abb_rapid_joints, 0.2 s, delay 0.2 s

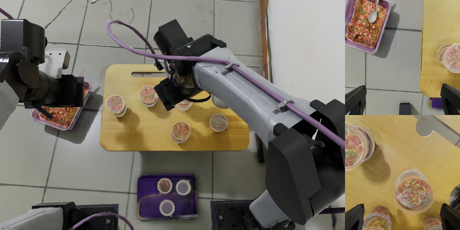R joints 30 103 76 -53 1 0, 319 -48 109, 15 7 -99, 50 -87 1, 75. L joints 1 82 64 -58 0 0, 295 234 159, 25 1 -97, 1 -100 -1, 75. Camera 58 -12 717, 31 -2 -95, -3 -100 1
T_ROB_R: MoveAbsJ [30.0,103.1,75.8,-52.8,0.7,0.1], vmax, fine, tool0;
T_ROB_R: g_MoveTo 74.5;
T_ROB_L: MoveAbsJ [0.7,82.4,64.4,-57.9,-0.3,0.4], vmax, fine, tool0;
T_ROB_L: g_MoveTo 74.9;

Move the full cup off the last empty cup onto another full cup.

T_ROB_R: MoveAbsJ [27.5,99.7,64.9,-41.1,0.4,0.6], vmax, fine, tool0;
T_ROB_R: g_MoveTo 75.1;
T_ROB_L: g_MoveTo 75.1;
